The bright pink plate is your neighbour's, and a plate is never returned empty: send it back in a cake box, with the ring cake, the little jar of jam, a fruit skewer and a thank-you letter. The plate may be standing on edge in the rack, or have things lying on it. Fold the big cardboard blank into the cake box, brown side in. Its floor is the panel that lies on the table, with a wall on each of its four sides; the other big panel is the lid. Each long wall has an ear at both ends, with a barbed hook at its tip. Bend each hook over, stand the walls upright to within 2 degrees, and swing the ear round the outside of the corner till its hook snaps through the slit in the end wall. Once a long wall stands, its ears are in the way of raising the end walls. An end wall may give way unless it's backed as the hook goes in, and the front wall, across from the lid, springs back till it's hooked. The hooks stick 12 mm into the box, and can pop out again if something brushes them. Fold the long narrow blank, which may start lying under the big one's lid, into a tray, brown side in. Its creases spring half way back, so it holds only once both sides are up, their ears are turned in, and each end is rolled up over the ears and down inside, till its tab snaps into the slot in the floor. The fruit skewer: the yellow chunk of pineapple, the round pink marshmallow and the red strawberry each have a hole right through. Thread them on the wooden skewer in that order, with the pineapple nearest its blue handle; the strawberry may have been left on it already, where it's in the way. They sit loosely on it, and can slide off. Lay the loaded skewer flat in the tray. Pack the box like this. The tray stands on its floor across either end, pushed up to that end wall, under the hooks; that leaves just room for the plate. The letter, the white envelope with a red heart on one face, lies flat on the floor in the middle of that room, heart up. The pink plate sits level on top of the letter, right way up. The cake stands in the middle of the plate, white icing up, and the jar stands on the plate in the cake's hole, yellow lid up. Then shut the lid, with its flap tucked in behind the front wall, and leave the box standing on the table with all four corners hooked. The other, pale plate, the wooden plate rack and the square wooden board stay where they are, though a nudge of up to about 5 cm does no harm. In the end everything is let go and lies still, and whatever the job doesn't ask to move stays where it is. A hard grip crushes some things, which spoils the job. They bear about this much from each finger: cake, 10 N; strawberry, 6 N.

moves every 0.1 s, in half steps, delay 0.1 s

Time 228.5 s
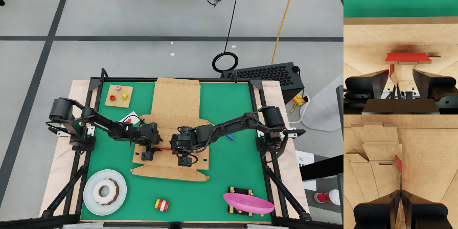C566 R506747312463593503491500400002 L484750318570571493510500599047

L502508504
L502506504
L501504502500500500494
L498504501501500502494
L499502503
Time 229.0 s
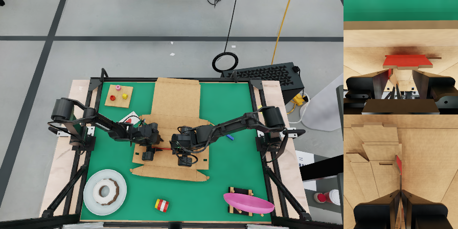C566 R506747312463593503491500400002 L485751319571570494510499600042

L499504503
L498504501
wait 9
L498494501
L498486501
L500490504500500500513
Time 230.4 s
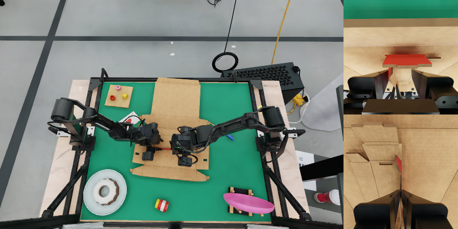C566 R506747312463593503491500400002 L484750319569572493510500599041

L504490509499498498513
L502494510501498497508
L503494507
L503494507500500500514
L504492509500500500514
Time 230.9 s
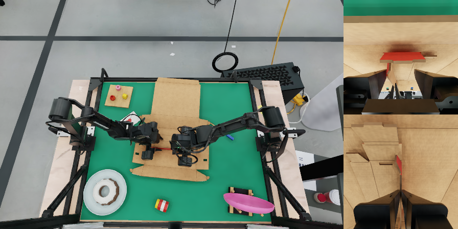C566 R506747312463593503491500400002 L484749320569572493510500600059

L505492511502500499508
L504494509
L503494507499500498514
L504494509499500498514
L503494512501498497508
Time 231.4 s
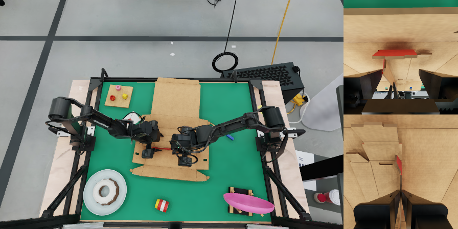C566 R506747312463593503491500400002 L485749322569572493510500599079

L502494510
L503496507
L502496505
L502496504
L502496504
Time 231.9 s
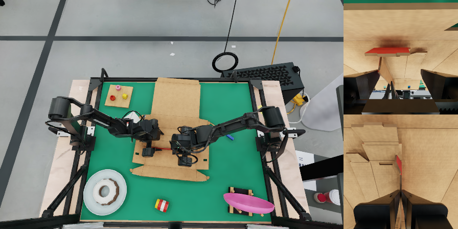C566 R506747312463593503491500400002 L485748323570571493510500600080

L503496503
L503496503
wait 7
L501502502
L502504505
L501506508
L501506506
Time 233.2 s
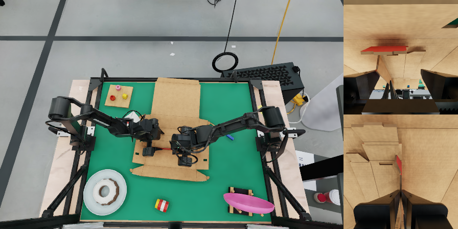C566 R506747312463593503491500400002 L485748324570571494509499600080

L499508503
L500510500
L500506500
L500504500
L498504501
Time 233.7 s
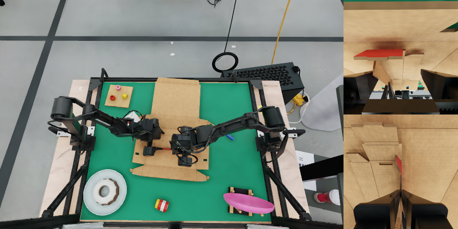C566 R506747312463593503491500400002 L486749324570571494509499600080

L497502499
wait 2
L498504501
L500508500
L498512501
L500510500
L499510498
L499510498
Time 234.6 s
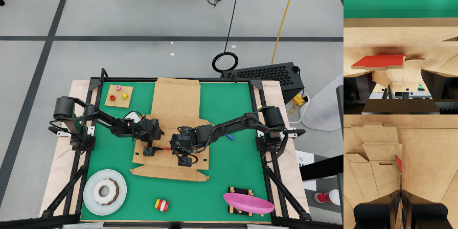C566 R506747312463593503491500400002 L486751324570571494509499600080

L497510499
L500500500
L500500500
hold
hold
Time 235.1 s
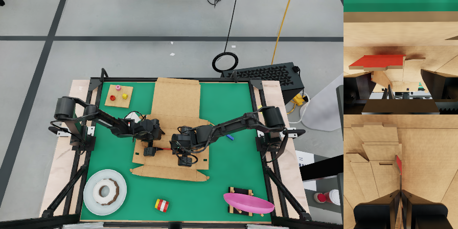C566 R506747312463593503491500400002 L486751324571571494510499600080

L498504501
L497502499500500500495
L498502496500500500495
L497504497500500500490
L500502500500500500493
L498502501500500500495
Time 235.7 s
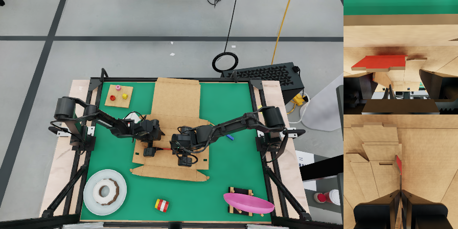C566 R506747312463593503491500400002 L486751323571570493510499599073

L500502500500500500495
L498502501500500500495
L498502501500500500505
hold
hold
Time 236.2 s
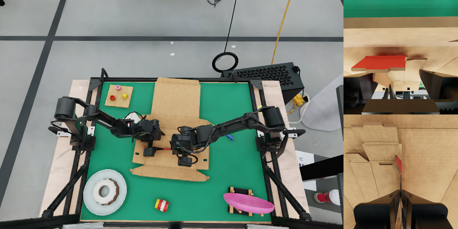C566 R506747312463593503491500400002 L486751323571570493510499599073

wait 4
L498500501505500502500
L498498501512500503500
L500496500516500502500
L500496500515500500500
L497496499513500499500
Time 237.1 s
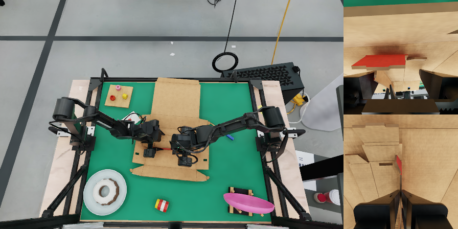C566 R506747312463593503491500400002 L486750323571571499510491599073

L497496499513500499500
L499494498509500500490
L499492498
L499490498497500499490
L498488496493500499490
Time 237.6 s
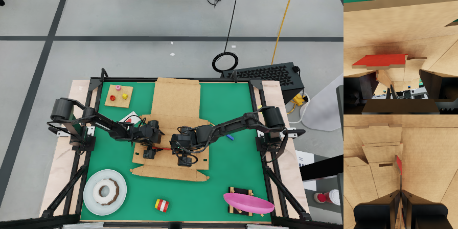C566 R505747312462592503491500400002 L486749323570571504510485598073

L500486496491500500490
L501486493489500500490
L503486492487500499490
L503488492487500499490
R504504500 L503492488487500499490
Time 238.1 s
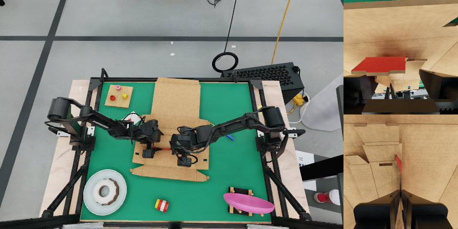C566 R505746311461592502492499400002 L485748323569573498509493599073

L505496487488500499490
R503504503 L506496489492502497490
R503504503 L505496491
R502504504 L504500494
R502504504 L505502496
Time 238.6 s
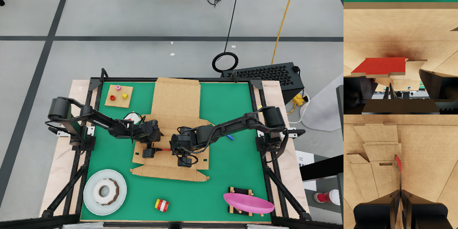C566 R505746311461592502492498400002 L485749322569572496508498600073

R503504503 L504504494
R502502504 L504504494
R504504505 L502502495
R502504504 L499504494
R502504504 L499506494
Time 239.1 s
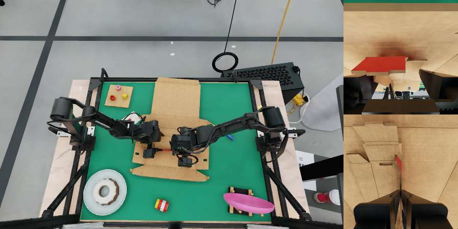C566 R506747311462593501492498400002 L486749322570571495508498600073

R502502504 L502508495
R502502505 L502508495
R501502506 L499508494
R502502505 L499506494
R502502504 L499502494
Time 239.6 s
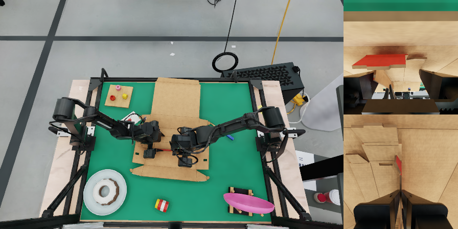C566 R506747311463593501492498400002 L486751322571571495508498600073

R500502504 L499502494
L499502494
L499502494
R502500504 L499502494
R502500504 L499502494
R501502506 L499502494
R502502504 L499502494
R500502504 L499502494
R500502504 L499502494
R502500504 L499502494
R502500504 L499502494
R502502504 L499502494
R502502504 L499502498
R500502504 L499502503
R500502504 L500502504
L499504503
R502500504 L500502504
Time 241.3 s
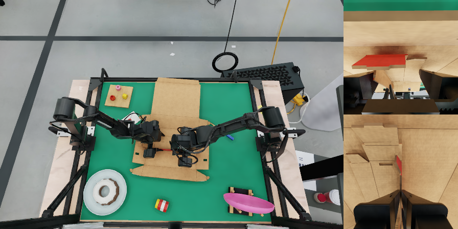C566 R506747311463593502492498400002 L486751322570571494509499600073

L501502508
R500500504 L500502509
L499502507
L500500504509500500490
L499494503519498498490
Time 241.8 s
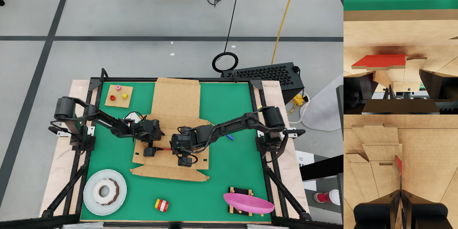C566 R506747312463593502491499400002 L486751323570571493511499599073

L498494501525498498490
L498494501525500498490
L499494498526500499490
L498496496526500499490
L499496498517500499490
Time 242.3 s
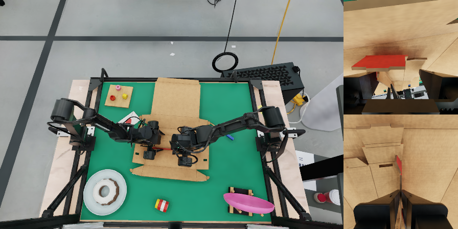C566 R506747312463593503491499400002 L486749323572569509510476597073

hold
L498504501
hold
R502502504500500500514
R501500506500500500512
R501500508500502500509
